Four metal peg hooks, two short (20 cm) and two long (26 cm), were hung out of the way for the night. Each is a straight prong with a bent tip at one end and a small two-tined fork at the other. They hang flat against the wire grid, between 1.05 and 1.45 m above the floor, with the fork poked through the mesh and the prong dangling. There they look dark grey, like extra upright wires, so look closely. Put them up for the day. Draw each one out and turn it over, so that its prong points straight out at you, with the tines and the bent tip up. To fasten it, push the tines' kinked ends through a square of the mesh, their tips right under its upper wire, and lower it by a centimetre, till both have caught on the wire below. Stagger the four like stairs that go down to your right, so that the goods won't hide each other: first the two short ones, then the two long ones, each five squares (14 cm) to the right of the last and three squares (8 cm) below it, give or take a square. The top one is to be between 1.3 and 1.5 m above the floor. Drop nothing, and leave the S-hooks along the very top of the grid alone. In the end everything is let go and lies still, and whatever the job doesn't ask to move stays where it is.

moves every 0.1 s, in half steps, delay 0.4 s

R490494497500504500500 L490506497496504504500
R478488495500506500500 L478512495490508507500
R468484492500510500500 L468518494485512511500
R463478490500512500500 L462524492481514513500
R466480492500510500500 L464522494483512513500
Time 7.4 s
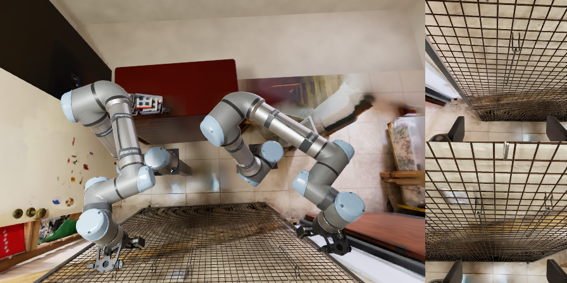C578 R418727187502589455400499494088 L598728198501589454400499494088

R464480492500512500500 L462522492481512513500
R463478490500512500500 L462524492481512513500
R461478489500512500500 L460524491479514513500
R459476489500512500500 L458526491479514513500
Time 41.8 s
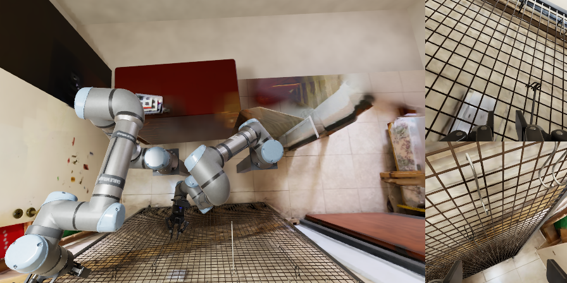C578 R379706177483589458406499534088 L450793180498445416408469523027

L454514495502480474500
L454514495500480476500
L452510491500480476500
L455508487497482478500
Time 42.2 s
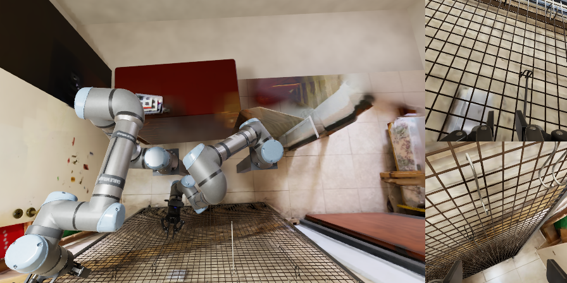C578 R379706177483589458406499534088 L444795180499447415403479514027

L457506485497482478500
L459504483497484480500
L469502488497488484500
L478488474499492490500
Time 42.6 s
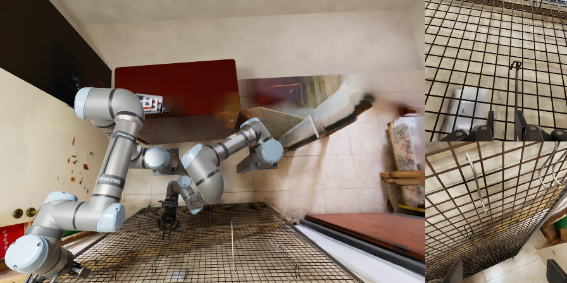C578 R379706177483589458406499534088 L439797179501447415401489506027

L486476461498496494500
L493464449
L498456440
L499458452
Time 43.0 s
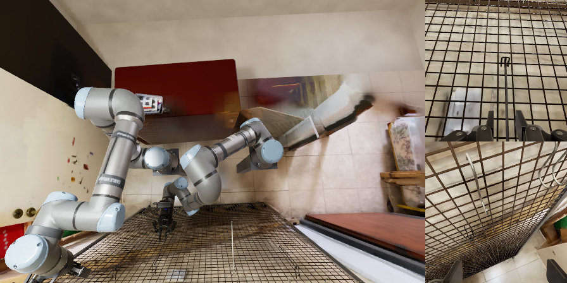C578 R379706177483589458406499534088 L435798177502446416400498499027

L500468466
L499478480
L499486490
L498490496
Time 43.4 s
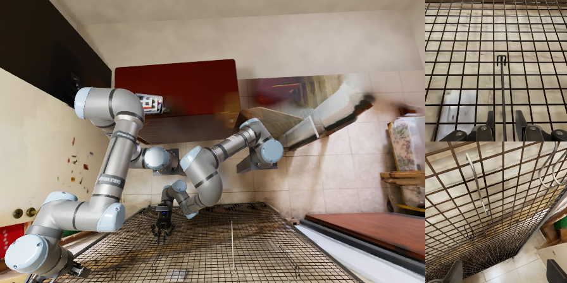C578 R379706177483589458406499534088 L433795172502446416400500498027

L500494500
hold
L500502504
L500504504
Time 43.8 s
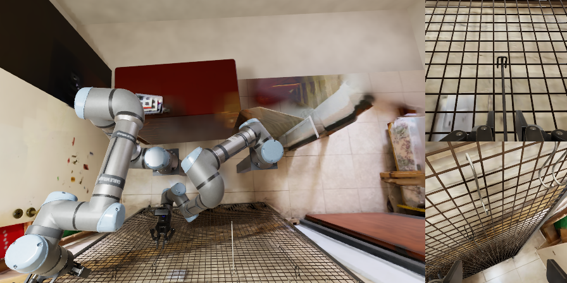C578 R379706177483589458406499534088 L433792168502446416400500498027

L500504504
L500504504
L500506504
L500506502
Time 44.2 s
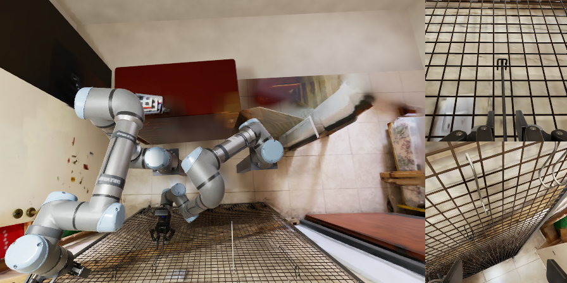C578 R379706177483589458406499534088 L433791168502445416400500498027

L500506500
L502506500
L502504500
hold
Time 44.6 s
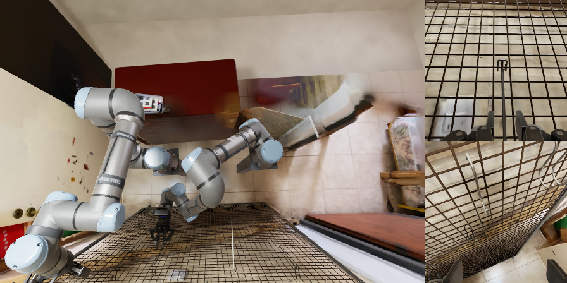C578 R379706177483589458406499534088 L433791168502445416400499498027

hold
hold
hold
hold
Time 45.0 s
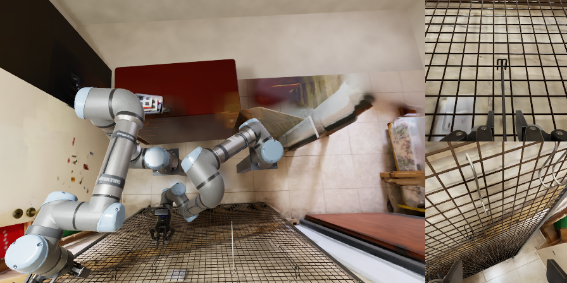C578 R379706177483589458406499534088 L433792168502445416400500498027

L497486482
L496476468500498502500
L497468458500498502496
L497460454498498502495
L499462460498500502491
L498466468498500502491
L497474478498500502495
L497480486
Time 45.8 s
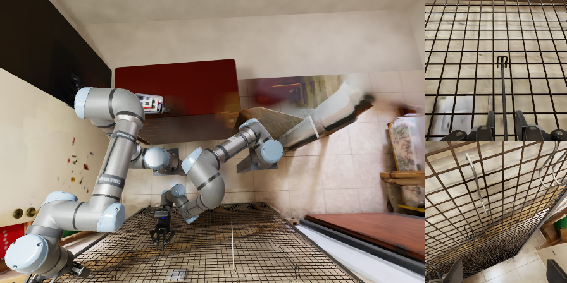C578 R379706177483589458406499534088 L433791166502446416400500497027

L499484492
L498488496
L498490496500500502483
L498490498500500502482
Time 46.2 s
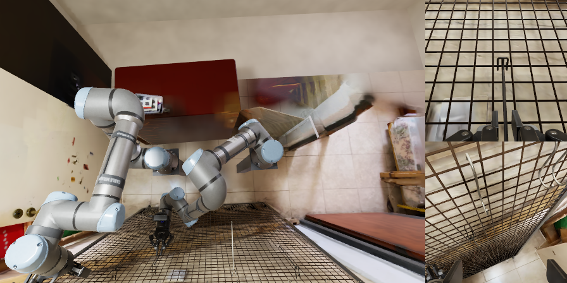C578 R379706177483589458406499534088 L433788162502446416400500497018

L498494498500500502482
hold
hold
hold
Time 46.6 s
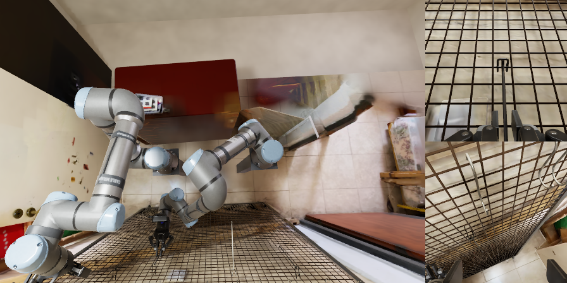C578 R379706177483589458406499534088 L433787161503445416400500497018

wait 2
L499496512
L501490522
L500490524
L502492532
L502492536
L502494534
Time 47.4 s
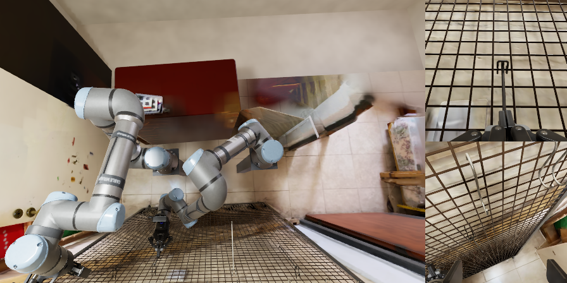C578 R379706177483589458406499534088 L433786161503445416400498497004

L502494538
L501492540500502500497
L501494540
L507494541501510508497
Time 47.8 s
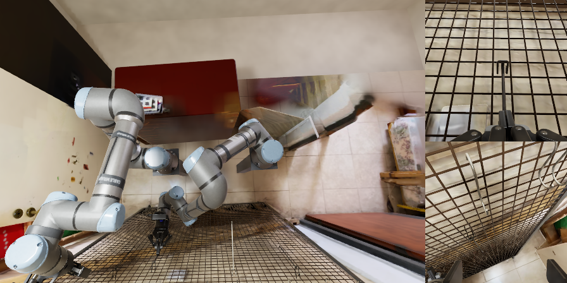C578 R379706177483589458406499534088 L433784164503445416400498497004

L513494541501518514497
L518494539503524520497
L523496540502532528497
L530496538504538534497
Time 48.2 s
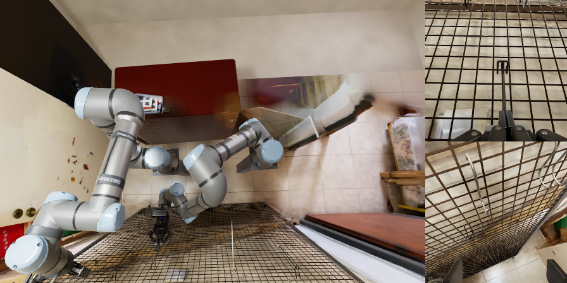C578 R379706177483589458406499534088 L433783169503445417400498498004

L524500528504532528497
L528500526504536530497
L531502522504538534497
L535502522506542538497
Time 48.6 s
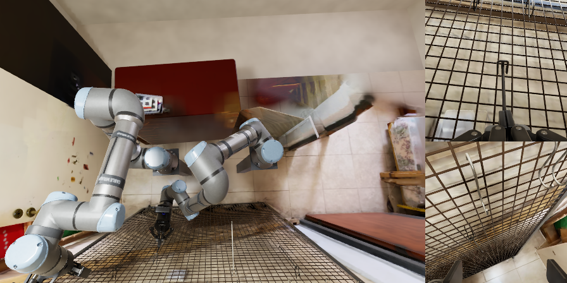C578 R379706177483589458406499534088 L435782173500445416401490507004

L539502523505546542497
L541502521507548545497
L543504521509550547497
L543504519509550547497
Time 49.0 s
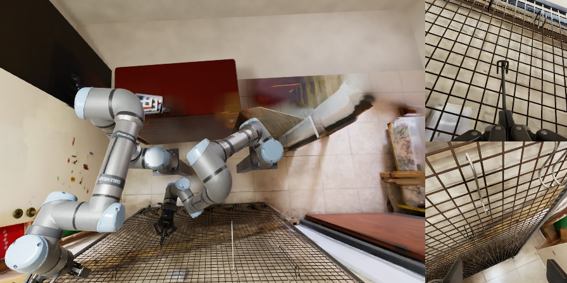C578 R379706177483589458406499534088 L438781177495446416405476521004

L545504519511550549497
L545504519511548549497
L545504519513548549497
L545504519513546551497
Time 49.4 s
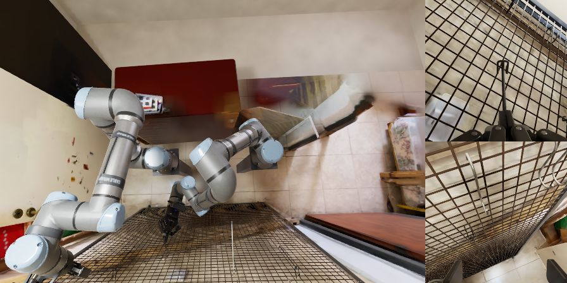C578 R379706177483589458406499534088 L442781179488446416418458538004

L545504519513546551497
L545504519515544551497
L545502517515544551497
L547502517515544551497
